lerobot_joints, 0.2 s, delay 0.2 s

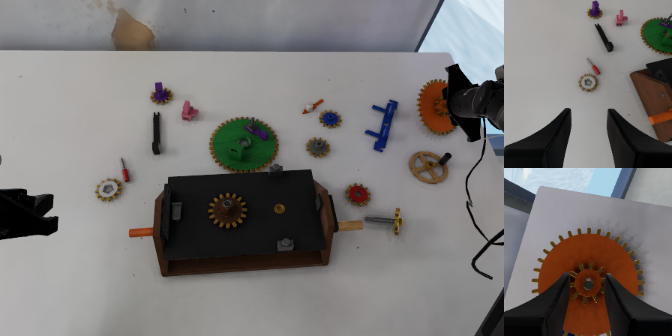R joints -15 128 -92 2 18 55, 547 -470 70, 63 -20 -75, -76 -34 -55, 33. L joints 29 54 -36 -37 50 59, 245 311 200, 65 -14 -75, -22 -98 0, 36. Camera 2 4 683, 52 -3 -85, -2 -100 2
{"right_j1.pos": -14.6, "right_j2.pos": 128.0, "right_j3.pos": -91.7, "right_j4.pos": 2.3, "right_j5.pos": 17.6, "right_j6.pos": 55.1, "right_grip.pos": 33, "left_j1.pos": 28.9, "left_j2.pos": 53.5, "left_j3.pos": -36.2, "left_j4.pos": -37.3, "left_j5.pos": 50.1, "left_j6.pos": 58.8, "left_grip.pos": 36}

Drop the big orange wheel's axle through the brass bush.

{"right_j1.pos": -14.7, "right_j2.pos": 128.4, "right_j3.pos": -92.2, "right_j4.pos": 2.6, "right_j5.pos": 18.0, "right_j6.pos": 54.8, "right_grip.pos": 0, "left_j1.pos": 28.9, "left_j2.pos": 53.5, "left_j3.pos": -36.2, "left_j4.pos": -37.3, "left_j5.pos": 50.1, "left_j6.pos": 58.8, "left_grip.pos": 36}
